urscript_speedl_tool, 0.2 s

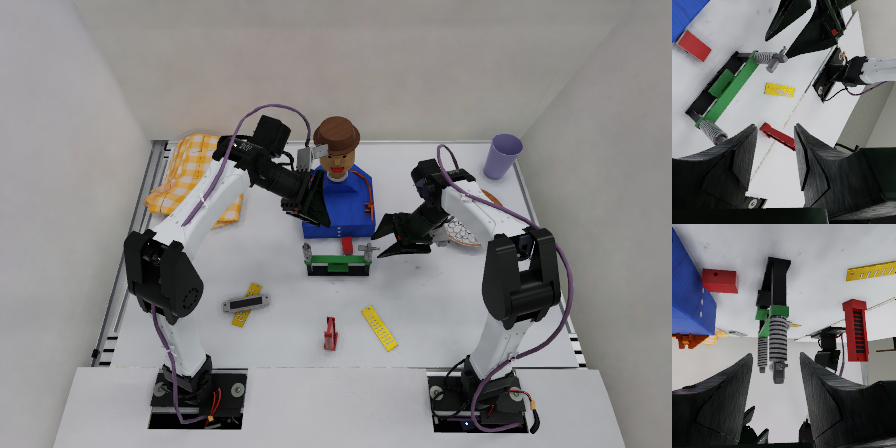R 92 812 443, -50 86 -10, 23 2 -97, 47. L -44 709 454, 77 64 -4, 54 -68 -50, 39. Camera 935, -2 85 53, 100 2 0

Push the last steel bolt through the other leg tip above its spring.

speedl(in_tool([0.014, -0.002, -0.039, 0.03, 0.00, -0.10]), a=5) # right
rq_move(128) # right
speedl(in_tool([-0.018, -0.061, -0.044, 0.17, -0.29, -1.65]), a=5) # left
rq_move(150) # left
